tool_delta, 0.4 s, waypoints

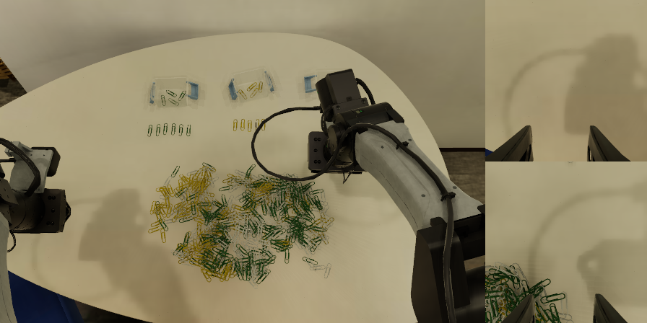R 128 774 378, -5 96 28, 100 6 -2, 40. L -349 723 268, 1 94 33, 100 0 -2, 40. Camera 853, -4 90 44, 100 4 0

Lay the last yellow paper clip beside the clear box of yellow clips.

R439588437496505497501 L500500500500500500501
